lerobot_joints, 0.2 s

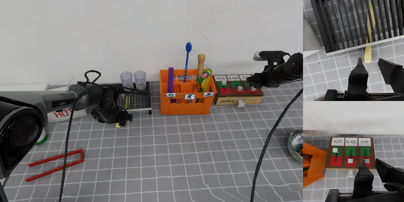R joints -8 119 -84 12 24 -17, 522 -358 100, 57 0 -82, 0 -100 0, 34. L joints -18 118 -69 5 33 -12, 406 181 29, 25 -5 -97, -21 -98 -1, 46. Camera 11 35 589, 66 2 -75, 0 -100 -3
{"right_j1.pos": -8.3, "right_j2.pos": 119.0, "right_j3.pos": -83.6, "right_j4.pos": 11.9, "right_j5.pos": 24.2, "right_j6.pos": -17.1, "right_grip.pos": 34, "left_j1.pos": -17.8, "left_j2.pos": 118.0, "left_j3.pos": -69.3, "left_j4.pos": 4.8, "left_j5.pos": 32.7, "left_j6.pos": -12.3, "left_grip.pos": 47}

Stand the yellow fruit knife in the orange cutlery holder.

{"right_j1.pos": -8.3, "right_j2.pos": 119.0, "right_j3.pos": -83.6, "right_j4.pos": 11.9, "right_j5.pos": 24.2, "right_j6.pos": -17.1, "right_grip.pos": 34, "left_j1.pos": -17.7, "left_j2.pos": 119.9, "left_j3.pos": -69.7, "left_j4.pos": 4.9, "left_j5.pos": 30.5, "left_j6.pos": -12.3, "left_grip.pos": 47}
